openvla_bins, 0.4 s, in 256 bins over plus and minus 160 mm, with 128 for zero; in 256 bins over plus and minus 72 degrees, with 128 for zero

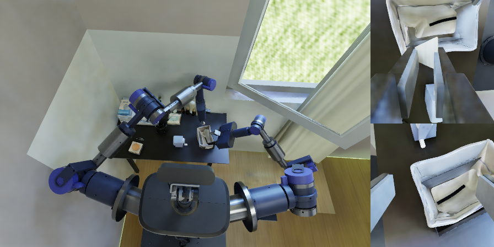R 157 93 1273, -64 20 74, 30 -82 48, 65. L 105 -11 1290, 12 69 71, 3 72 -70, 12. Camera 1301, 0 -50 -86

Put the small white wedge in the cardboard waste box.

216 113 129 128 129 128 183 153 179 174 127 129 121 21
